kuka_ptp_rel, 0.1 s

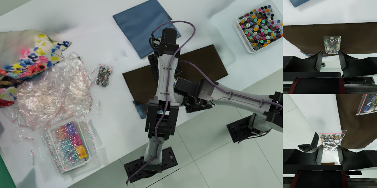R joints 48 93 62 -59 0 -33, 179 -62 62, 0 0 -100, 99 -16 0, 50. L joints -28 122 96 -66 0 -24, 317 42 47, -2 1 -100, -8 -100 -1, 58. Camera 126 217 1365, 12 -4 -99, -36 -93 0

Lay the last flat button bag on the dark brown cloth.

R: GRIP(9.5)
L: PTP_REL {A1 1.90, A2 0.06, A3 0.26, A4 -0.27, A5 -0.20, A6 3.58}
L: GRIP(65.5)
